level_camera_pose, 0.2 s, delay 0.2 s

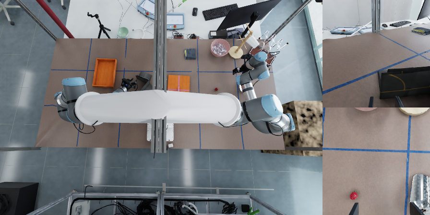R 683 1350 633, -9 100 3, 99 9 4, 87. L -294 1515 646, 44 52 73, 86 0 -51, 39. Camera 1576, -1 97 23, 100 1 0
R671837408491600503599509504087 L426879412544552573586500449039

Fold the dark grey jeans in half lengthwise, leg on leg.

L428881414544551574586500449039
